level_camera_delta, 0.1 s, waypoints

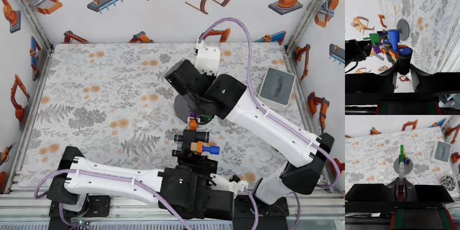R 84 641 463, 10 54 84, 99 2 -13, 15. L 48 689 257, 27 60 75, -4 79 -61, 37. Camera 948, 1 87 50, 100 -1 0

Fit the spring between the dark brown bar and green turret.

R498500491497496499485 L500502501502499502463
